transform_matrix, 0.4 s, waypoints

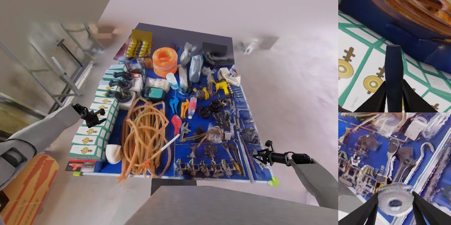R 301 -543 170, 30 51 -81, 47 -82 -33, 50. L 529 596 201, 7 -10 -99, -87 -49 -1, 23. Base. Head 0 60. Camera 162 60 997, 50 0 -87, 0 -100 0
right matrix: 0.827 0.474 0.303 0.301 0.282 -0.815 0.506 -0.543 0.486 -0.333 -0.808 0.170; gripper: 0.050
left matrix: 0.481 -0.874 0.072 0.529 -0.868 -0.486 -0.102 0.596 0.125 -0.013 -0.992 0.201; gripper: 0.023
base: 0.000 0.000 0.000
head: 0.000 1.055

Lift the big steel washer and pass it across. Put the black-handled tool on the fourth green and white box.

right matrix: 0.800 0.486 0.351 0.349 0.187 -0.759 0.624 -0.509 0.569 -0.433 -0.698 0.179; gripper: 0.007
left matrix: 0.253 -0.966 0.045 0.542 -0.956 -0.257 -0.139 0.617 0.146 -0.007 -0.989 0.201; gripper: 0.000
base: 0.000 0.000 0.001
